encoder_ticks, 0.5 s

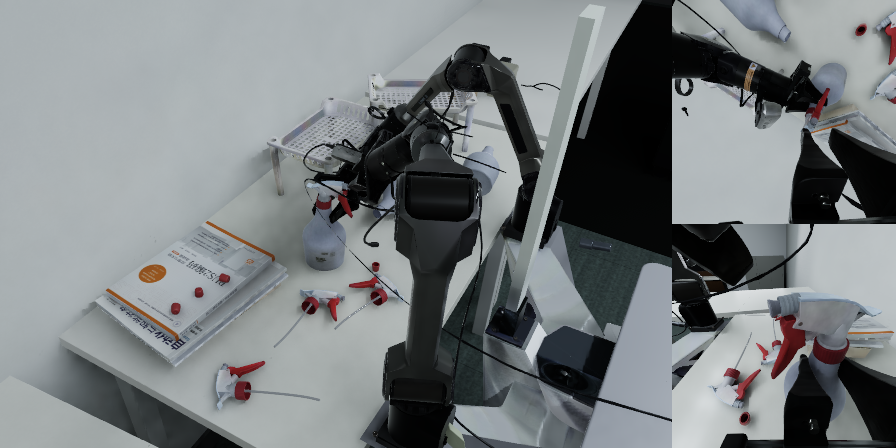R joints 15 121 -61 -86 -67 35, 342 -1 121, 6 96 -28, 100 -6 1, 35. L joints -64 90 -69 43 48 67, 269 -4 225, 68 -22 -70, -23 84 -49, 26. Camera -174 795 834, 41 -67 -62, -85 -52 0
2217,3424,1358,1071,1290,2450,35,1324,3070,1265,2536,2590,2814,26

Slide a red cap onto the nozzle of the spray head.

2217,3424,1358,1071,1290,2450,0,1366,3071,1248,2488,2608,2679,34
